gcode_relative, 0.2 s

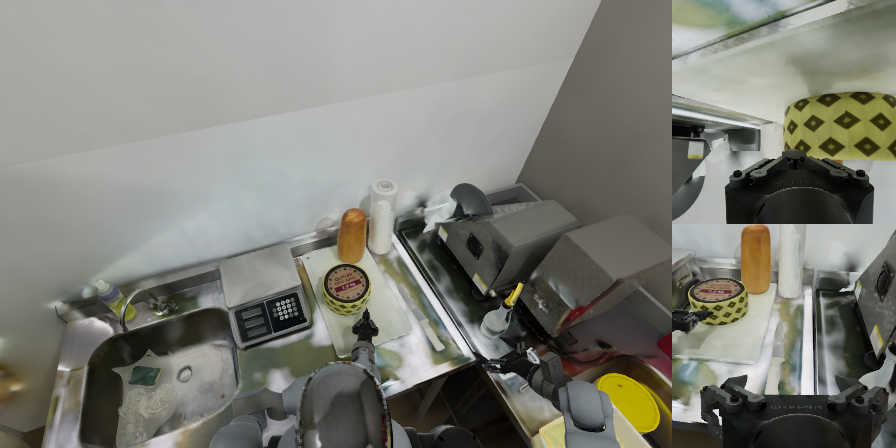R 304 -456 233, 76 31 -57, 39 -92 2, 102. L 518 -117 95, 94 -16 -30, 17 99 0, 0. Camera -118 6 1243, 69 -2 -72, -5 -100 -2

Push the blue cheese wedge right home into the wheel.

T2 G91 G1 X-4.8 Y0.9 Z9.8 A0.0 B0.0 C0.0 S40.0
